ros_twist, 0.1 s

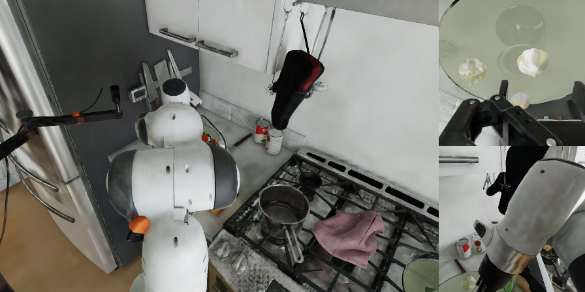R 440 518 215, 34 38 -86, -75 66 0, 74. Camera -117 -214 892, 56 53 -63, 70 -72 2

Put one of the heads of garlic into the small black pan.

twist: {linear: {x: -0.001, y: 0.010, z: -0.004}, angular: {x: -0.04, y: -0.02, z: 0.03}}
gripper: {position: 0.073}
